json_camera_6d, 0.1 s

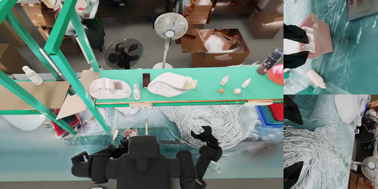R 475 293 1405, -26 -33 91, 93 -33 15, 95. L -132 409 1502, 2 -6 100, -100 2 2, 21. Camera 1591, -2 -52 -85
{"right": {"position": [0.475, 0.293, 1.405], "rotation": [-0.250, -0.885, -0.393, 0.931, -0.331, 0.152], "gripper": 0.095}, "left": {"position": [-0.132, 0.409, 1.502], "rotation": [0.023, 0.998, 0.059, -1.000, 0.022, 0.017], "gripper": 0.021}}

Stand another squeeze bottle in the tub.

{"right": {"position": [0.475, 0.293, 1.405], "rotation": [-0.250, -0.885, -0.393, 0.931, -0.331, 0.152], "gripper": 0.095}, "left": {"position": [-0.132, 0.412, 1.503], "rotation": [0.020, 0.998, 0.055, -1.000, 0.019, 0.020], "gripper": 0.000}}
